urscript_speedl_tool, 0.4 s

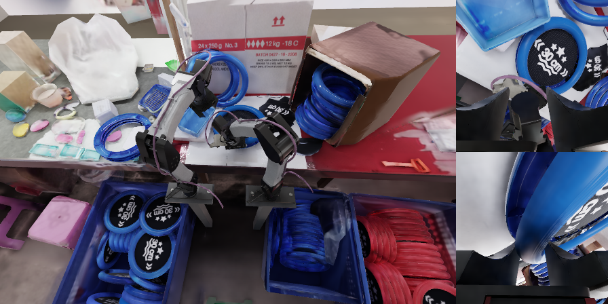R 51 823 562, 19 89 41, -6 -41 91, 35. L -114 620 598, -5 86 51, 74 -30 60, 57. Camera 866, -3 85 52, 100 4 0

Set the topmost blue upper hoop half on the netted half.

speedl(in_tool([-0.001, 0.000, -0.005, 0.00, 0.00, 0.00]), a=5) # right
rq_move(116) # right
speedl(in_tool([0.000, 0.000, 0.000, 0.00, 0.00, 0.00]), a=5) # left
rq_move(90) # left
